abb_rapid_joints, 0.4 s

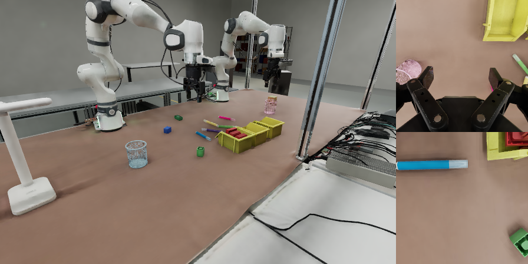R joints 2 8 23 -113 -4 121 -57, 534 -280 244, 0 0 -100, 100 -7 0, 85. L joints -15 19 -8 -96 5 117 -20, 612 296 252, -1 0 -100, -6 -100 0, 85. Camera 1295 -925 505, -69 61 -40, 66 75 0
T_ROB_R: MoveAbsJ [1.6,8.1,23.3,-112.9,-3.7,120.7,-57.3], vmax, fine, tool0;
T_ROB_R: g_MoveTo 84.9;
T_ROB_L: MoveAbsJ [-14.9,19.0,-8.3,-95.8,4.7,117.0,-19.6], vmax, fine, tool0;
T_ROB_L: g_MoveTo 85.0;

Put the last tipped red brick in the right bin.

Stop;
